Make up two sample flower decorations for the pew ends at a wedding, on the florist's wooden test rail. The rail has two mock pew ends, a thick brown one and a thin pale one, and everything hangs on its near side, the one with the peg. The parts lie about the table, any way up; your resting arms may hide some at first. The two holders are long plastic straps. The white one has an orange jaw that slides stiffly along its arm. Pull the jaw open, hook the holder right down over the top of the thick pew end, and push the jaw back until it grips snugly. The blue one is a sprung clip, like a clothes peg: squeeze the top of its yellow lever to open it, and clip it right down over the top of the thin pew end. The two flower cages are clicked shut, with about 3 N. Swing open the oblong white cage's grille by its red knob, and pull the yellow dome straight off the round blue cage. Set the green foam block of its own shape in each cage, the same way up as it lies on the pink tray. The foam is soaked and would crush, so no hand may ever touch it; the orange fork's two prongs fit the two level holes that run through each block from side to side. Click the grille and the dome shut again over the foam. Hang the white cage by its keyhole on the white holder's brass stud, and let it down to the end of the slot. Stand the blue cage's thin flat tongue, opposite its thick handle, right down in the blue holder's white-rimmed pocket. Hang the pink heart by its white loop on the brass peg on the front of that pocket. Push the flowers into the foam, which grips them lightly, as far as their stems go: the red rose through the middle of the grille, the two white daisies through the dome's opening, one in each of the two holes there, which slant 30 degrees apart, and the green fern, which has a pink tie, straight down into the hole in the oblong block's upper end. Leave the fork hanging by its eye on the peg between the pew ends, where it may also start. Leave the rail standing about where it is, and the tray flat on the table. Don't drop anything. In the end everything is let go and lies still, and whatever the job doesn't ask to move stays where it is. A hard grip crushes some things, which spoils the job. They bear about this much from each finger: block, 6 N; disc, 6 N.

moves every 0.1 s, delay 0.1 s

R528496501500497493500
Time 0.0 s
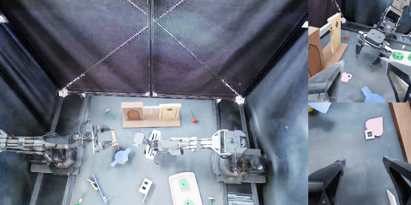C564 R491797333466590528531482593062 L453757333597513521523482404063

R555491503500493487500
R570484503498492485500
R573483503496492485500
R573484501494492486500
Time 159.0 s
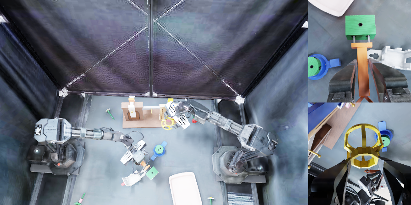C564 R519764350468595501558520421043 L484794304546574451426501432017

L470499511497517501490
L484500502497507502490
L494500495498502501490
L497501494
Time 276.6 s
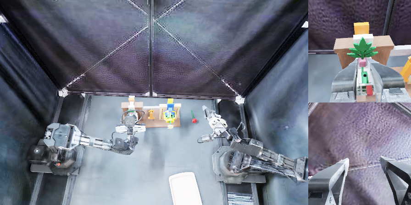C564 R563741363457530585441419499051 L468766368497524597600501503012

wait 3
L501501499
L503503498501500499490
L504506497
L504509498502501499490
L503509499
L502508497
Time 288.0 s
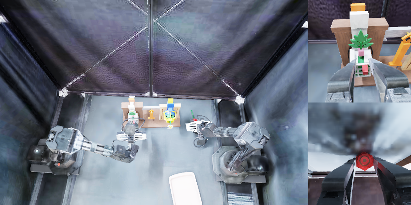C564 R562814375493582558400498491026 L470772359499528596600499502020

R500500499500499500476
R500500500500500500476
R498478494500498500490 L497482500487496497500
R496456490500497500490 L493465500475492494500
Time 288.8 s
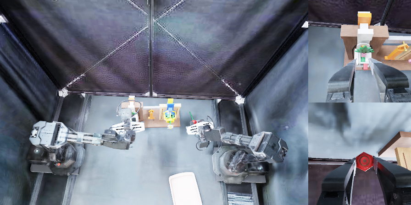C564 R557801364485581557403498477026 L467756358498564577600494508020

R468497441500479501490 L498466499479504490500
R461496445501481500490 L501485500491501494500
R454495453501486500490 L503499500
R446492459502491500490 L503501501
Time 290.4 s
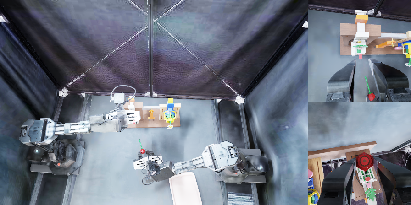C564 R480792322469570564405476480026 L467745357508580560599486506020

R462487550499516511490
R473488544499511509490
R485489525500505506490
R491489509500501504490
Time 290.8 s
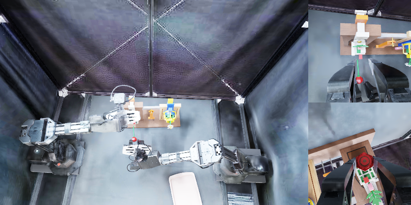C564 R470791339475568569406467498026 L467745357508580560599486506020

R494489500500500503490
R494489498500499503490
R495489498500500503490
R495488499500500503490
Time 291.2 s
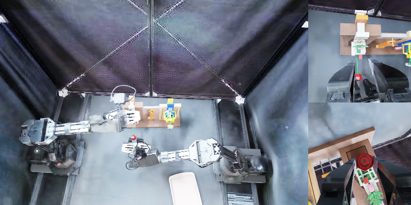C564 R469791341475568569406466499026 L467745357508580560599486506020

R497491499
R498492499
R498493499
R498493499
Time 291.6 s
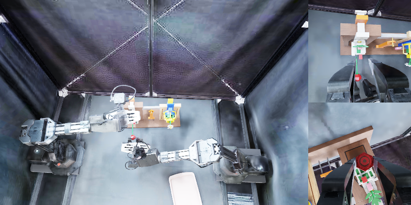C564 R468790341474567569406465499026 L467745357508580560599486506020

R498493499
R499495499
R500497499
R499498499
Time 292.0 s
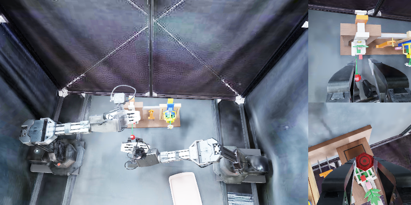C564 R468789340474567569407464499026 L467745357508580560599486506020

hold
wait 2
R504500500501501498490
R507501500503502497490
R506501501503502497490
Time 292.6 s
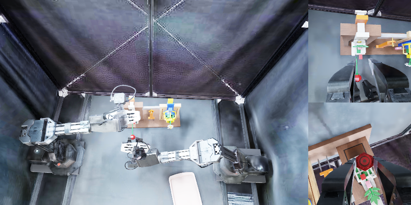C564 R468788340474567570406465499026 L467745357508580560599486506020

R503502503
R502504507
R501504510
R501504509
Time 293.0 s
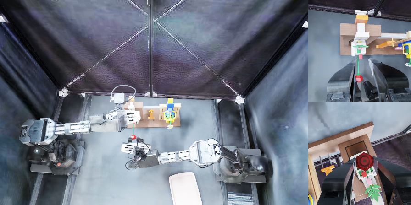C564 R469788340476566571406467499026 L466745357508580560599486506020

R501504509
R501505506
R501505505
R501504505
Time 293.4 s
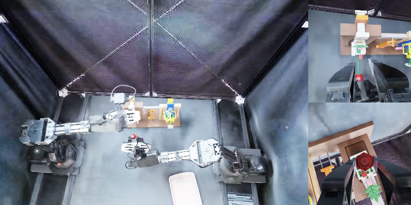C564 R469788341476566571406467499026 L466745357508580560599486506020

R501505505
R501504505
R501504504
R501504501
R501504500
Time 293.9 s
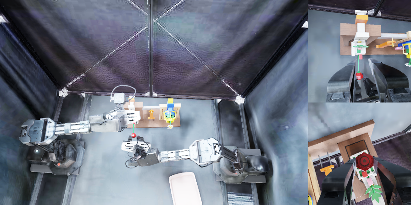C564 R469788343476566572406467500026 L466745357508580560599486506020

R500503500
R501505500
R501502500
R500502499
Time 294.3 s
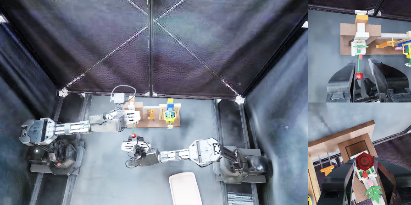C564 R469788343477566572406467499026 L466745357508580560599486506020

hold
hold
hold
hold
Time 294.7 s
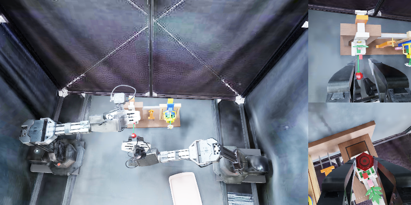C564 R469789343477566572405467499026 L466745357508580560599486506020

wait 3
R500500502
R500500505
R500499507
R501499508
R501500508
R500499509499501500490
R501499507
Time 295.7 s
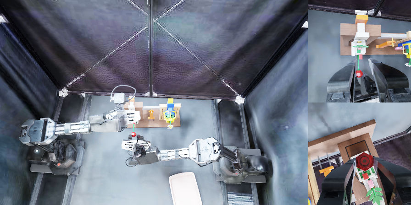C564 R469789345477566572405467500026 L466745357508580560599486506020

R499498507
R499498507499501500490
R499498508
R499498509
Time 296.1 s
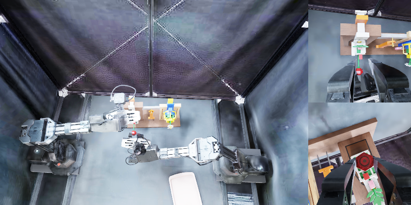C564 R470789347478567571405468501026 L466745357508580560599486506020

R499498509
R499498510
R499498509
R499500509
